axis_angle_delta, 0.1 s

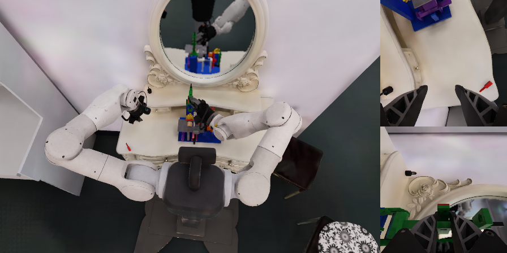R 484 39 264, 68 74 0, 1 -1 100, 14. L 388 290 231, 19 -10 -98, -94 28 -22, 43. Camera -199 12 1242, 47 2 -88, 6 -100 1

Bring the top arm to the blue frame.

right position: -0.1 0.0 -0.5; rotation: -0.83 0.38 -0.42 0.2; gripper: 0.0
left position: 0.0 0.0 0.0; rotation: -0.16 -0.91 -0.37 0.1; gripper: 4.3
